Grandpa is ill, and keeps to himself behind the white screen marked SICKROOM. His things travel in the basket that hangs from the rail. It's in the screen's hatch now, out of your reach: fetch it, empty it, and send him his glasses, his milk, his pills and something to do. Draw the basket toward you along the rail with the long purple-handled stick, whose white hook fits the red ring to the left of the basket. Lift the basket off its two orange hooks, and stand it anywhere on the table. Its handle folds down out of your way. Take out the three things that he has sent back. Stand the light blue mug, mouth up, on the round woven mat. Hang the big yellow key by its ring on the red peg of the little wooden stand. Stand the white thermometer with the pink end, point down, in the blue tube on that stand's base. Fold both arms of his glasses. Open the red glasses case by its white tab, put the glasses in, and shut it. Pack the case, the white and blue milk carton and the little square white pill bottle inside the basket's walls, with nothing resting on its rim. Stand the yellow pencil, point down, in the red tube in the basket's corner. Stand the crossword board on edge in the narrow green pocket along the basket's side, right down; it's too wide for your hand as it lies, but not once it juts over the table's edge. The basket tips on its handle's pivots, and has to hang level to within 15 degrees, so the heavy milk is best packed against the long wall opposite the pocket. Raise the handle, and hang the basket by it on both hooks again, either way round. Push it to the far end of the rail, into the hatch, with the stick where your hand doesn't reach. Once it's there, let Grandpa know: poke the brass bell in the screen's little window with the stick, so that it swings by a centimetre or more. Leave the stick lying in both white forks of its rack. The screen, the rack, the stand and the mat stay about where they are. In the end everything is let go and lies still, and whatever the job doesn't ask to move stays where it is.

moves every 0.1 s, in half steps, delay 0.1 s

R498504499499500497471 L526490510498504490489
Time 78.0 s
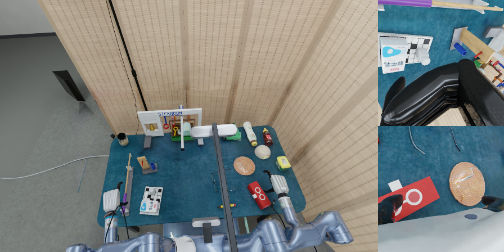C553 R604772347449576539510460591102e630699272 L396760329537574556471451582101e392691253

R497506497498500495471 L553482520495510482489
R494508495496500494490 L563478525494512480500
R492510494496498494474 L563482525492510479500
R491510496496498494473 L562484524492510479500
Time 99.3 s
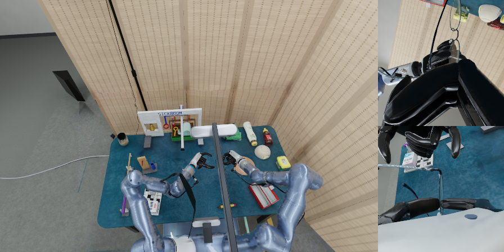C553 R540755372411546497511529595000e601663309 L525745368600506503495533594087e433684318

L546488497
L533520486
L516536479
L506546483
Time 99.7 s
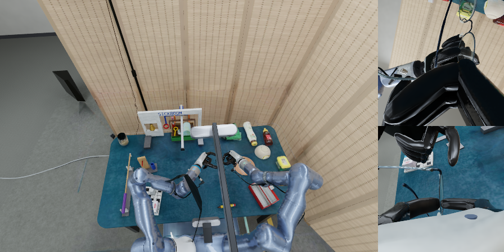C553 R540755372411546497511529595000e601663309 L532744366600506503495532595087e439684320

L507548485
L506548496
L508550502
L508548510
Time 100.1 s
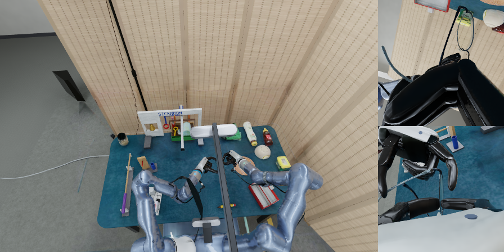C553 R540755372411546497511529595000e601663309 L533756365600506503495532595087e442694321

L511546514
L510542522
L511542525
L506536529
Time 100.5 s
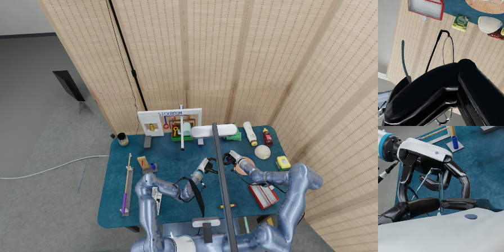C553 R540755372411546497511529595000e601663309 L535765369600506503495532595087e444701321

L506532529
L484520515
L470512499
L466508497
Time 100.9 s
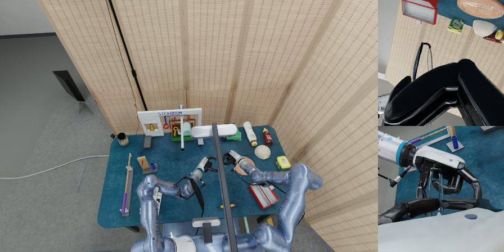C553 R540755372411546497511529595000e601663309 L534769372600506503496533594087e444705321

L480502500
L484500497
L481500498
L480502500
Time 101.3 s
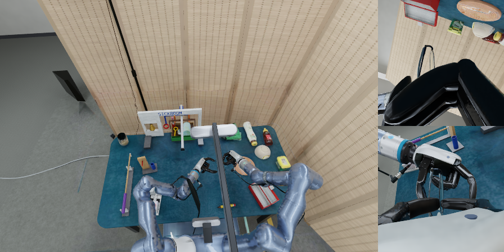C553 R540755372411546497511529595000e601663309 L529770372600506503495533594087e440705320

L485502500
L485500500
L483500499
L485502500
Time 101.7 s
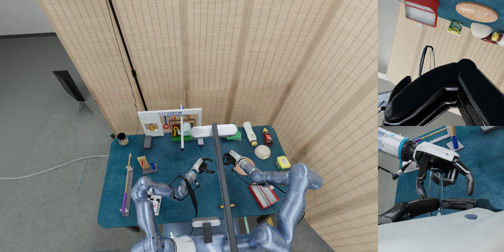C553 R540755372411546497511529595000e601663309 L526771371600506503495532594087e437706319

L491502500
L496500500
hold
hold
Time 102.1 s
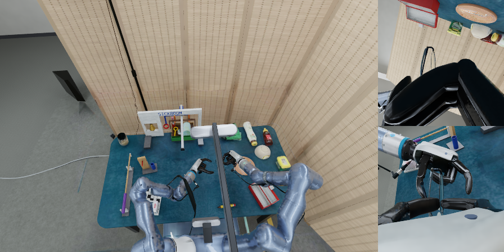C553 R540755372411546497511529595000e600663309 L525771371600506503496533594087e435706318

L498498504
L498498504
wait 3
R516512494495506491500 L471504496
R531524490492512483500 L442510491501502503500
R535526487493512481500 L429514491502504505500
R540530485493514477500 L437504480507514510489
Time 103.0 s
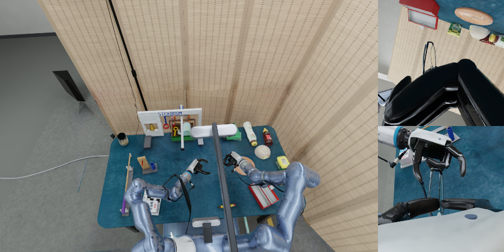C553 R545759370415553500520531593000e596660311 L516772370600507501496532595087e428705315

R546536482490516473500 L437498469513524515489
R529526485493510481500 L457498478510518511500
R531524486493510481500 L460498477509518513491
R545532483490516473500 L459492465513526515491
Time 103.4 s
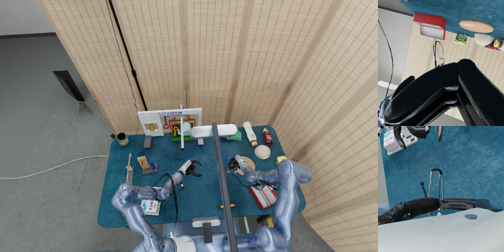C553 R551764368424565504532532589000e588658313 L507772366598516490506525597074e418701310

R551536480487518470500 L444492468516528518490
R550534481487518470500 L448492465517530521493
R551528484489518471500 L449494468517530521494
R550526483489518471500 L449496468516530518500
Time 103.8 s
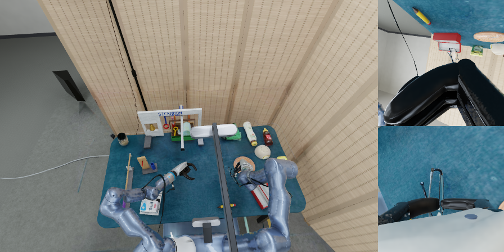C553 R562771363440580506549532581000e577658316 L496770358592529473523517596059e409696302

R550522481489518471500 L446502469517532521500
R551520484490518469500 L444506470518532524500
R551520484490518469500 L446506469518534524500
R550518481489518471500 L451504468517534521500
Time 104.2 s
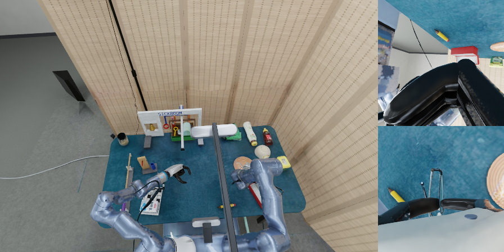C553 R574777359462592505567524570000e565663320 L484770351578546456543512589056e405689298

R550518481489518471500 L453504469517534521500
R550518481492518470500 L453506469515532520500
R549518481492518470500 L452506471513532519500
R551518480490518469500 L452506471513532519500
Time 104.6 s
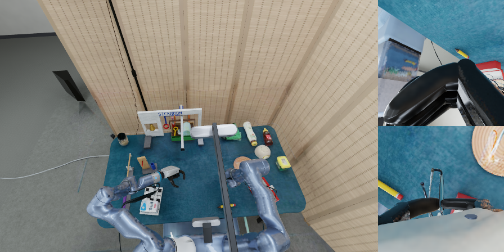C553 R584781354483598501580514559000e557672323 L474771345558561446561511578056e408680299

R551520480489518471500 L449508472513532519500
R550522477487520470500 L448510474512530521500
R548522478490520469500 L447512476512530521500
R543524478490518469500 L447510476512530521500
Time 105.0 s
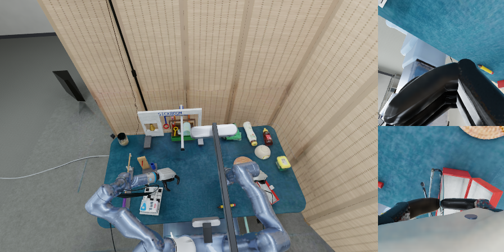C553 R594785350504600493588500547000e553686325 L463773340536573442575514565056e410676299

R540526475490518469500 L447514476511530523500
R539528474490518469500 L447514478511530523500
R524516482493512481500 L445514481511530523500
R509506495500504496500 L444516483511528523500
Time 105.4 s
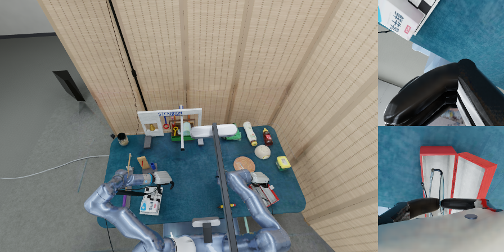C553 R600790345520597484592487537000e550701325 L451776335510582444584523549056e411673299

R504496502 L444516483512528521500
R504496502 L443516485514528522500
L442518487513526524500
L441518488513524524500
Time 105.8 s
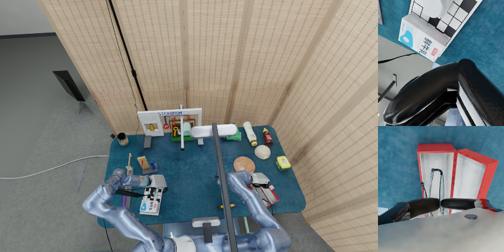C553 R601790345521597484592487537000e550702325 L439780333485587453588533534056e411670298

L441518490513526524500
L440518492513524524500
L439520494513524524500
L438520496515524525500
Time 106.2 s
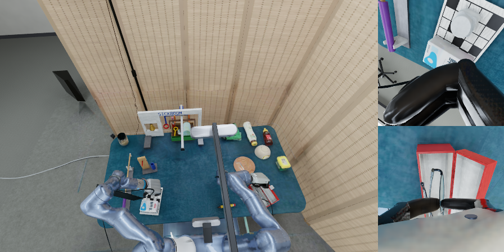C553 R601789345521597484592486537000e550702325 L428783332465587465587544523056e411669297

L440520496516524523500
L440520496516524523500e503494499
L443520500516524523500e502496501
L445518501514520522500
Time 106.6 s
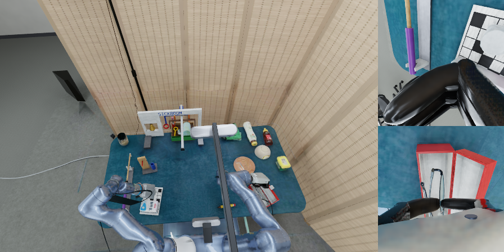C553 R601789345521597484592486537000e550702325 L415787331445582485581557513056e410668295

L442518502517522521500
L443518504518522519500
L469512501510510511500
L474512503508510510500e495508497
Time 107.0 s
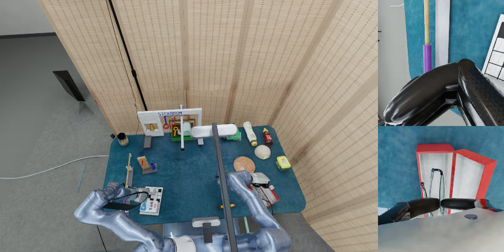C553 R601789345521597484592486537000e550702325 L402791332432573504573568509056e406670292

L472512509512518512500e491512496
L466514502510510511500
L484510501506504505500
L490508502505506503500
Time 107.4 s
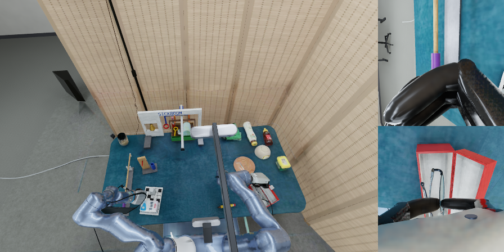C553 R601789345521597484592486537000e550702325 L397793333427567516568573507056e404672290

L487508505506508505500
L486508502505506504500
L489506504505506504500
L491506505505508504500
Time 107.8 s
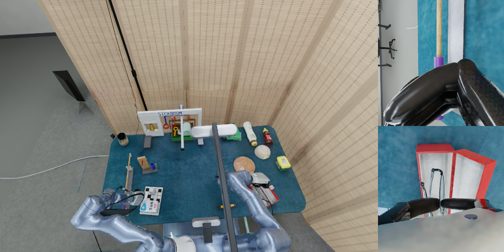C553 R601789345521597484592486537000e550702325 L393794334426563522566575506056e402674288

L492508503505506504500
L490508502505506504500
L493506501504504502500e499506502
Le504502506
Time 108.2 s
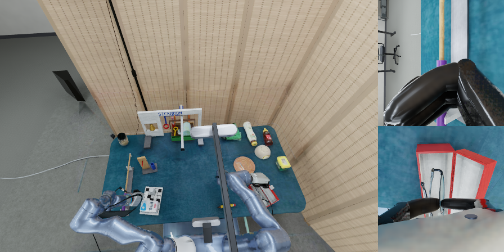C553 R601789345521597484592486537000e550702325 L391795335425560527564577506056e401675286

L504502500
L506502501
L504502500
L504502500
L504502500
hold
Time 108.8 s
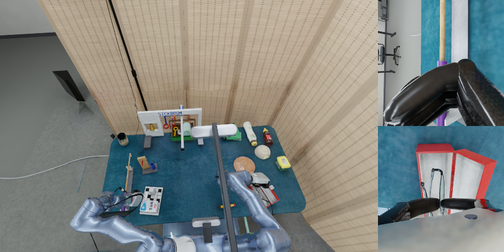C553 R601789345521597484592486537000e550703325 L391795335425560527564576506056e401676287

hold
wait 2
R502518501
R504538502
R503544499
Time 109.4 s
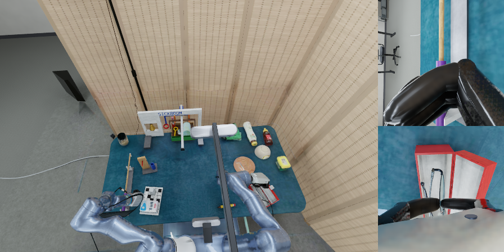C553 R602793345521597484592486537000e550705325 L391795335425561527564576506056e401676287

R502536501
R499524502
R499520502
R502518501
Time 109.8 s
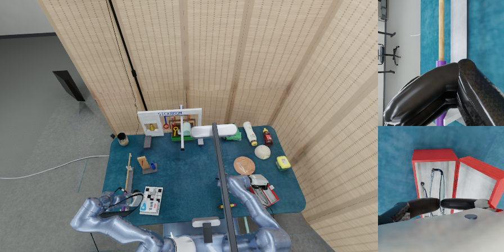C553 R602798345521597484592486537000e551712323 L391795335425561527564576506056e401676287

R502518501
R500512500
R498510499
R500512500
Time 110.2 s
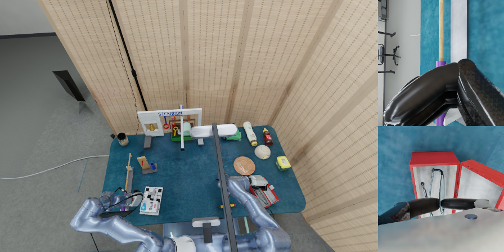C553 R602801345521597484592486537000e551716322 L391795335425561527564576506056e401676287

R502516501
R500514500
R499508502500500500515
R499502502500500500515
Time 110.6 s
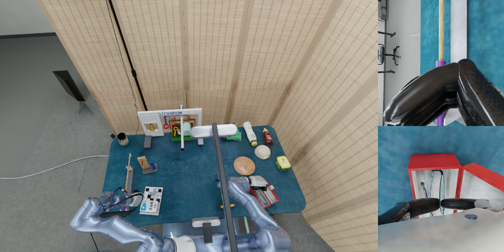C553 R602803345521597484592487537001e551718321 L391795335425561527564576506056e401676287

R500500500503500499509
hold
hold
hold
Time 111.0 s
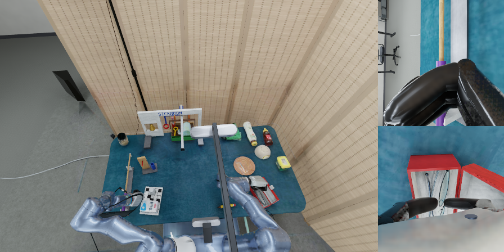C553 R602803345521597485592486537008e551718321 L391795335425561527564576506056e401676287

hold
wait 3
R496470498
R495440497
R506422507500492504511
